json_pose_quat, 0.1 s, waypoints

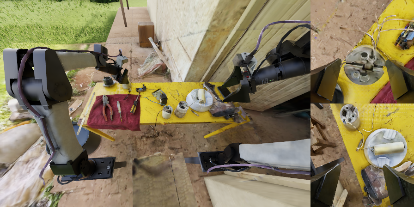R 263 -315 216, 24 66 -71, 93 -36 -2, 83. L 532 218 70, 45 -56 -70, -78 -62 0, 86. Camera 18 24 515, 54 -5 -84, -5 -100 2
{"right": {"position": [0.263, -0.315, 0.216], "rotation": [0.223, -0.765, -0.519, -0.309], "gripper": 0.083}, "left": {"position": [0.532, 0.218, 0.070], "rotation": [0.169, 0.830, -0.400, 0.350], "gripper": 0.086}}

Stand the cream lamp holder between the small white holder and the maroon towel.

{"right": {"rotation": [0.219, -0.768, -0.519, -0.307]}, "left": {"position": [0.532, 0.219, 0.070], "rotation": [0.170, 0.829, -0.403, 0.348], "gripper": 0.087}}
